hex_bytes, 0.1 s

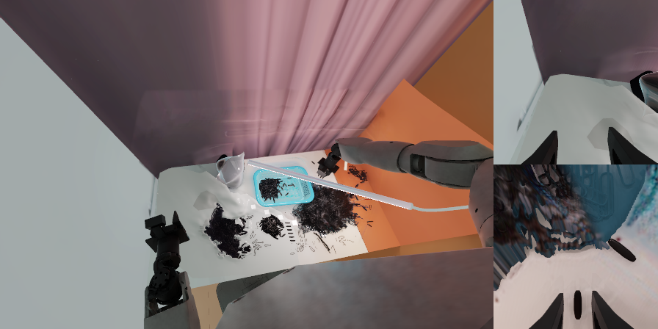R 439 890 467, -13 96 -23, -72 7 69, 22. L -251 584 151, -31 38 87, 94 0 34, 39. Base. Head -26 58. Camera 914, 1 85 52, 100 -1 0

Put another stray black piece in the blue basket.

7F5801816800800800C098008008008008008008E2800800800800800
